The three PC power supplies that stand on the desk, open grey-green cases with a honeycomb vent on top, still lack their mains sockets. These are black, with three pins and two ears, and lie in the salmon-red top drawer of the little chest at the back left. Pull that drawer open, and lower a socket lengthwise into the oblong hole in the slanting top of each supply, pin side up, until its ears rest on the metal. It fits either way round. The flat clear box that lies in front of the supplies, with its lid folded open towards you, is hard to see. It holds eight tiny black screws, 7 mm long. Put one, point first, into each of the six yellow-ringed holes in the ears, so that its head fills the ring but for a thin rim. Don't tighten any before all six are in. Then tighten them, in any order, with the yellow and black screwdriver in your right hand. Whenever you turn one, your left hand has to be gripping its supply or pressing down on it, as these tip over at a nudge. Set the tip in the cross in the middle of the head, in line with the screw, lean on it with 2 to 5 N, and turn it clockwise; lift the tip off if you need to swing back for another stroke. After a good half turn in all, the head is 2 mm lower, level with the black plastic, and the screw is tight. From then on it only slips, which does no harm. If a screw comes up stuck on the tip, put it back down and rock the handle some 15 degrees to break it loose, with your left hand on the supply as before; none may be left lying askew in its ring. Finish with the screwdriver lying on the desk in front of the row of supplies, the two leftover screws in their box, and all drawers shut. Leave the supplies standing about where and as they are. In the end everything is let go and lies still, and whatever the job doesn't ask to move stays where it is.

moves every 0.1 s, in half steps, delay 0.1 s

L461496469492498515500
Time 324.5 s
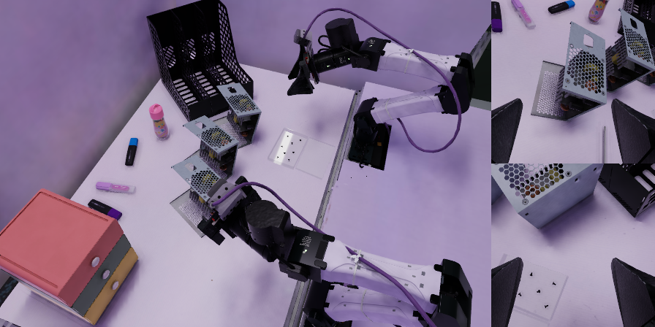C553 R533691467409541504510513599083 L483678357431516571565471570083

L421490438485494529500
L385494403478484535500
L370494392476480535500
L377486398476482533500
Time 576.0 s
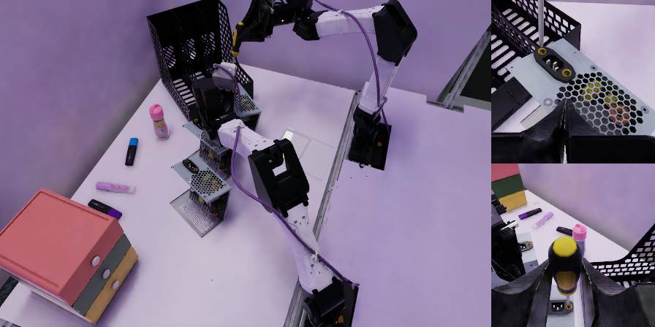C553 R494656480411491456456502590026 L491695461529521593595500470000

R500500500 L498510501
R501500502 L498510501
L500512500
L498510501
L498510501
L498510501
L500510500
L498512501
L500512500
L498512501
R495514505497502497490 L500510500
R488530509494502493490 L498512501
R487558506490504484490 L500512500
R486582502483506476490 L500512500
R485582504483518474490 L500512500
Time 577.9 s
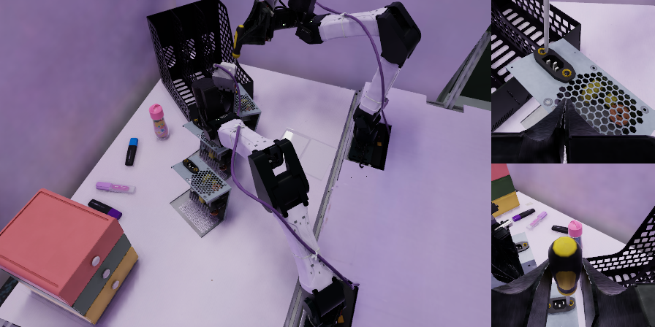C553 R494659481407492465465506593026 L491695461529521593595500470000

R487586514483536467490 L500510500
R489590513484542465490 L498510501
R492594515484550463490 L500510500
R496598516483556461490 L500510500
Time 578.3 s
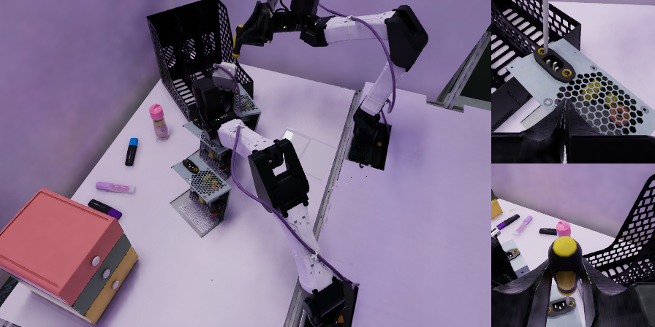C553 R494659481402493480480510597026 L491695461529521593595500470000

R500602515481558460490 L500510500
R500604516480560458490 L498510501
R503606518480560458490 L500510500
R505602517482560457490 L500510500
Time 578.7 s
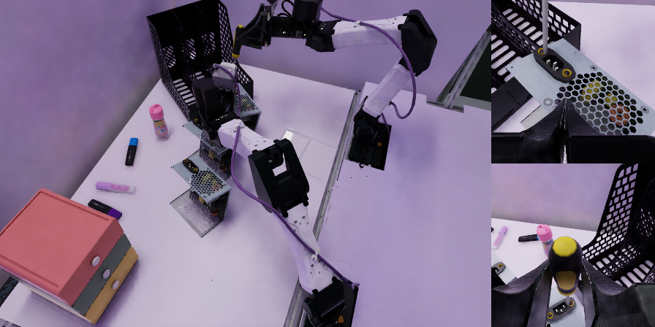C553 R493659481400496508508515599026 L491695461529521593595500470000

R509598518483560459490 L500510500
R509600518485560459490 L500510500
R511600518485560459490 L500510500
R511596518487560458490 L501510502
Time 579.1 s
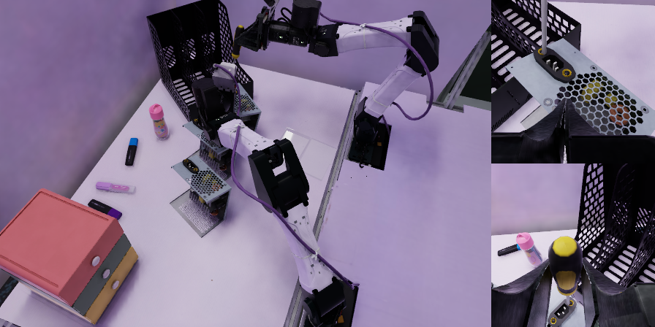C553 R494659482406499533532519593026 L491695461529521593595500470000

R510594516489558458490 L498510501
R512590515489558458490 L500510500
R514586513491558457490 L500510500
R513582511491556459490 L500510500
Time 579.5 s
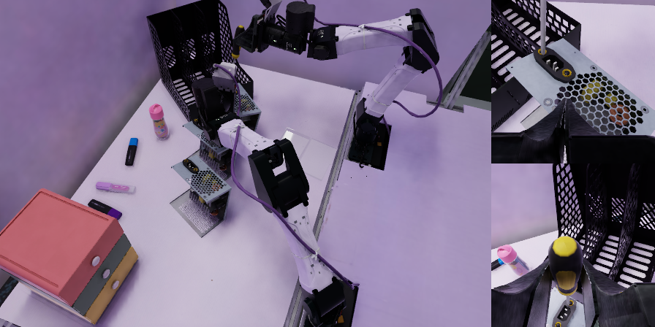C553 R494659483417504555555522581026 L491695461529521593595500470000

R515578510493556460490 L500510500
R517572508494554462490 L500510500
R516566504495552464490 L500510500
R511562501495544466490 L500510500
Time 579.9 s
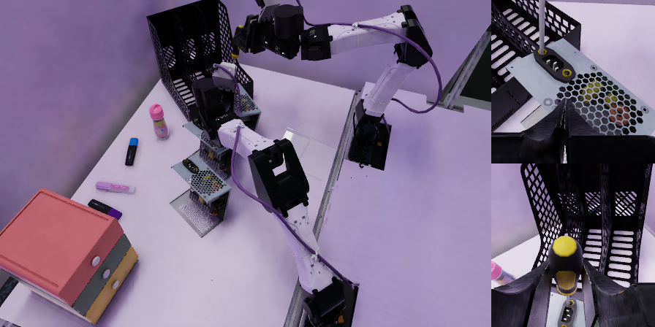C553 R494659483430509571571523566026 L491695461529521593595500470000

R508558498496536468490 L500508500
R508536500498524478490 L500508500
R508512500499516488490 L500508500
R519484501501510498490 L500508500
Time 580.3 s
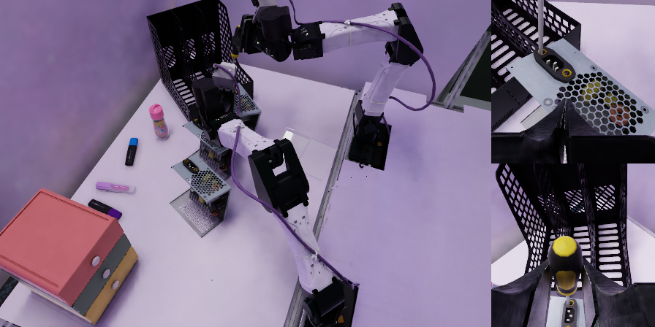C553 R494659484443513581581524553026 L491695461529521593595500470000

R527458501502508506490 L501508502
R537440500501508512490 L500508500
R548424500501506518490 L500508500
R541430499502506516490 L500506500
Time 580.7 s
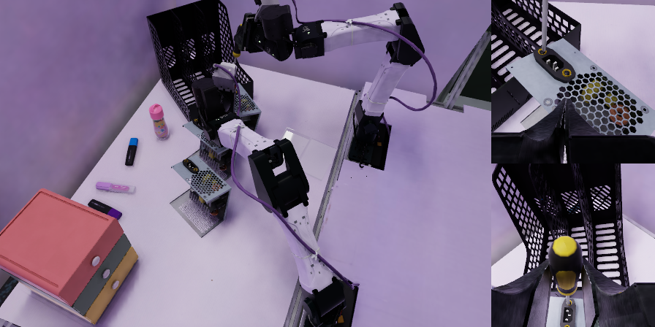C553 R496657484444512582582526551026 L491695461529521593595500470000

R529452499501506512490 L500506500
R512480497501504504490 L500506500
R501498496 L500506500
R500500500500500500490 L500506500
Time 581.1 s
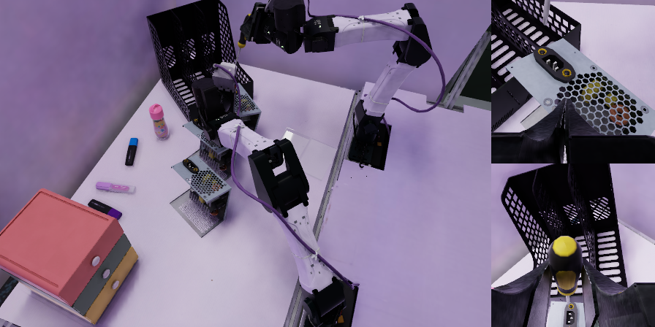C553 R501651484445509583581531550026 L491695461529521593595500470000

L500506500
L500506500
L501504502
L498504501
L498504501
L500504500
L500504500
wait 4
R464488481512468491490 L500504500
R429478459521438480490 L501502502
R428472447532406489490 L500504500
R443466443536388505490 L498504501
R471470446535382515490 L498502501
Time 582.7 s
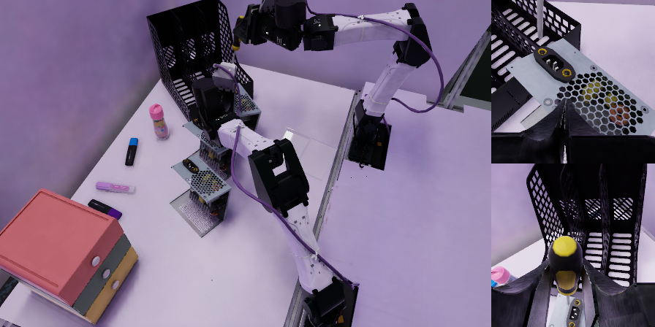C553 R494651481426509567567523571026 L491695461529521593595500470000

R492468440535378522490
R499462434536376526490
R502466429536372526490
R509478433537372523490
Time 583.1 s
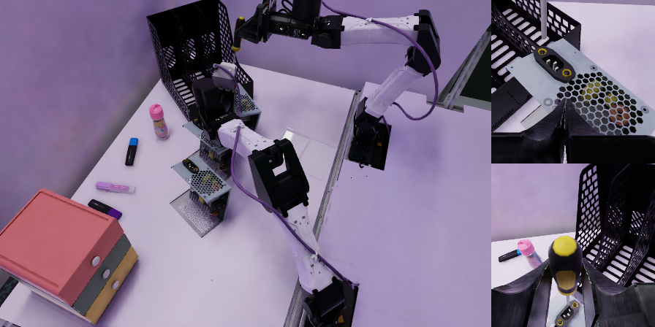C553 R494652481404499526526518595026 L491695461529521593595500470000

R514484436537372521490
R509502456536382517490
R507514473535390513490
R499504488524430512490
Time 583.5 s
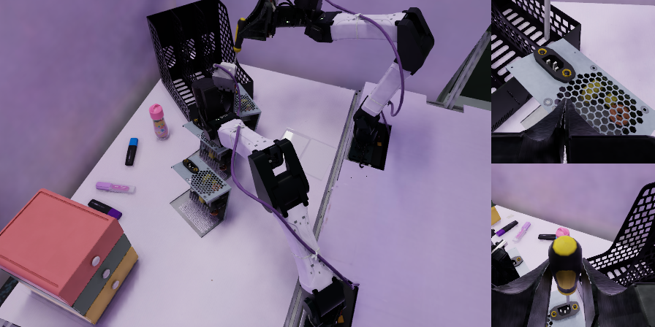C553 R495654480403493476476509597026 L491695461529521593595500470000

R496490499518466512490
R500488494511488510490
R498490494508494506490
R496496499505496505490
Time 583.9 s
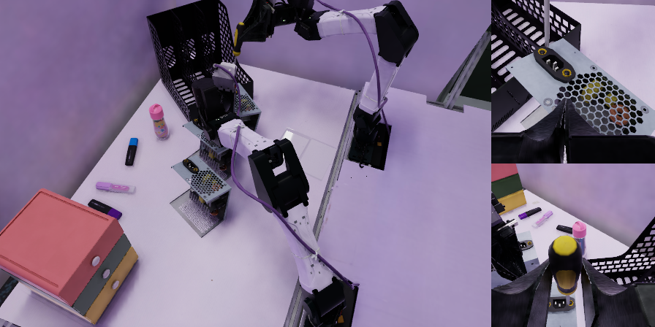C553 R495657481410492458457503590026 L491695461529521593595500470000

R496502499
R496502501
R494504502
R494506502 L501502502
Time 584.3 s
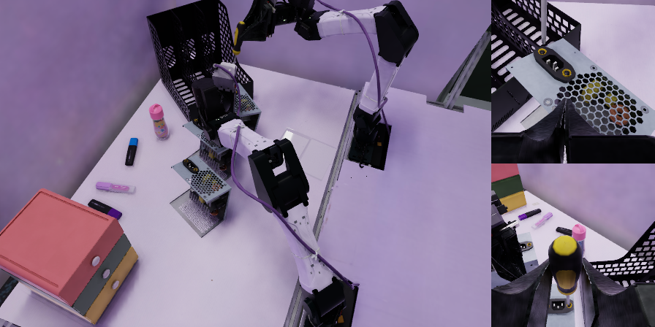C553 R495656480410491457456501590026 L491695461529521593595500470000

R494508502 L498500501
R494508502 L500500500
R494508502
R494506502
hold
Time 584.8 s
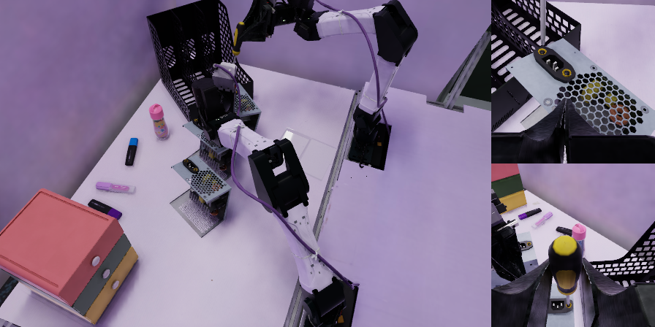C553 R495657481410491457456502590026 L491695461529521593595500470000

hold
R499494498
R499494498
R499494498
R499494498
R499494498
R500494500
R500494500
R500494500
R500496500
hold
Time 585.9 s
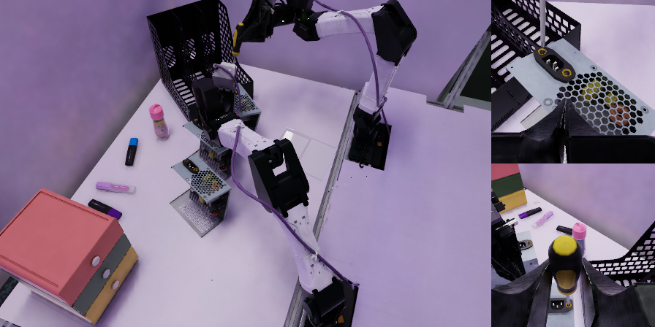C553 R494657481411491456456502590026 L491695461529521593595500470000

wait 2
R495510503498500499490 L501500502
R489526507495500495490 L498500501
R489552505490504486490 L498500501
R490576503483506476490
R492574502483516476490 L498498501
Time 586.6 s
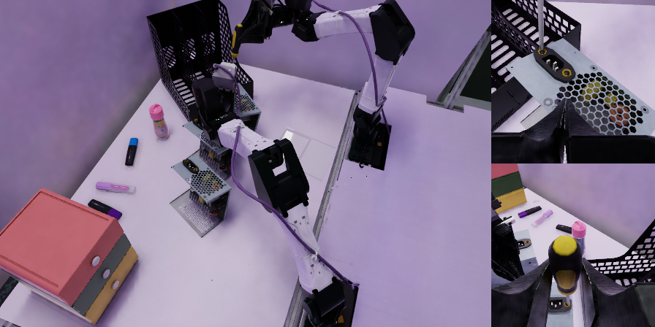C553 R493659481410492456456503590026 L491695461529521593595500470000

R493574504483526474490 L501498502
R494580508480540470490 L501498502
R497586511479550468490
R501590512478556464490
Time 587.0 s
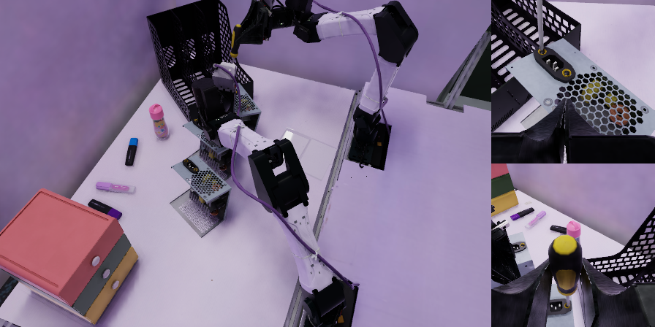C553 R493659481406493467467505594026 L491695461529521593595500470000

R502596514478558463490 L499496502
R506600515476558463490 L499496502
R509604516475558461490 L499496502
R511608518473558462490 L499496502
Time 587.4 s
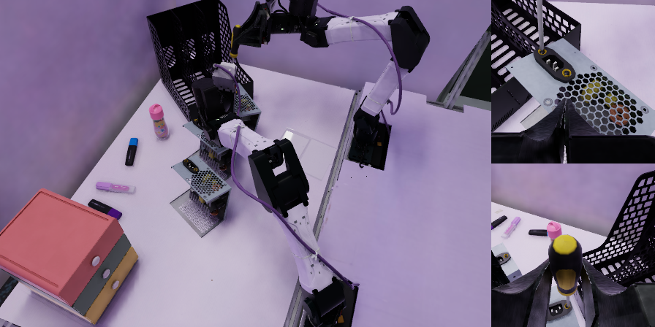C553 R492659481401495488488508599026 L491695461529521593595500470000

R513610517473556460490
R515608517475556461490 L501500502
R517606516476556463490
R519606516476556463490 L501502502
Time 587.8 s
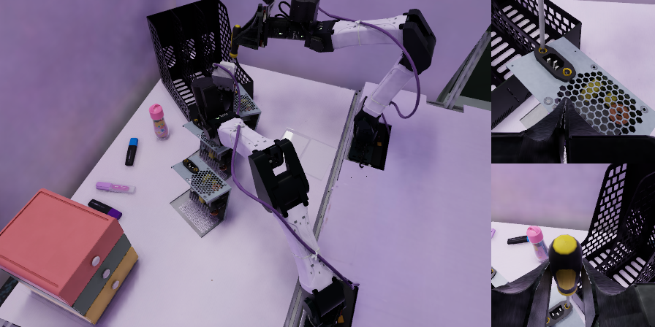C553 R492659482401498513512512599026 L491695461529522593596499471000

R521604517478558464490
R521606517478556463490
R521606515479556462490 L501504502
R521602515479554462490 L501504502
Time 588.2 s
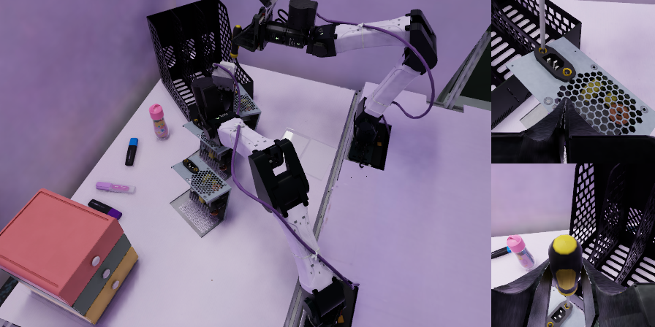C553 R493659482408501538538515591026 L491695461529522593596499471000

R520600513482554463490 L501504502
R520598513484554465490 L501504502
R520594511485554467490 L501506502
R521590509487552466490 L501506502
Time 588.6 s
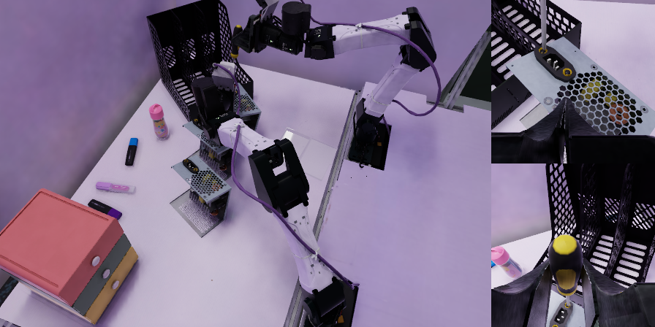C553 R493659483419506559559518579026 L491695461529522593596499471000

R521586509487552468490 L501506502
R520580505488550470490 L501506502
R519576503488548472490 L501506502
R515572500489540474490 L501506502
